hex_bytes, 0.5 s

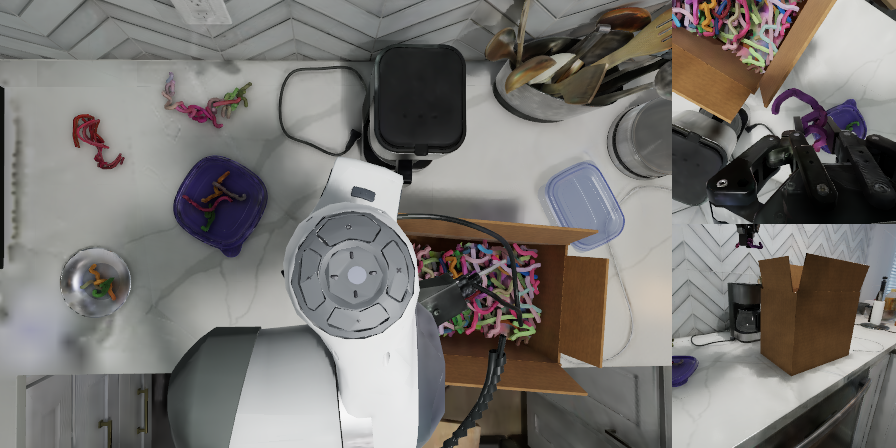R 19 604 -15, 3 100 2, -88 3 -47, 25. Camera 967, 3 100 3, 100 -3 0

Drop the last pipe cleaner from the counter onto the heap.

9E55D67E17F07FC7F5FFC
